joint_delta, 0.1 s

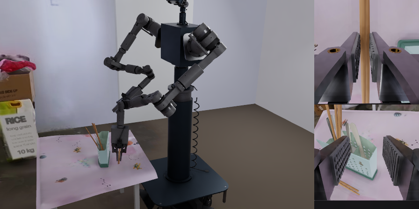R joints -54 92 -3 -112 -28 103 104, 387 -117 271, 81 20 -55, 18 -98 -10, 36. L joints 37 96 -13 -60 -52 62 -149, 441 118 72, 6 -5 -100, 95 -31 7, 10. Torso joints 47. Base. Head 0 60. Camera 827 1645 967, -35 -87 -34, -93 38 0

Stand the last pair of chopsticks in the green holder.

R500500500500500500500502 L490483522409574545459490 B500500500 E500500
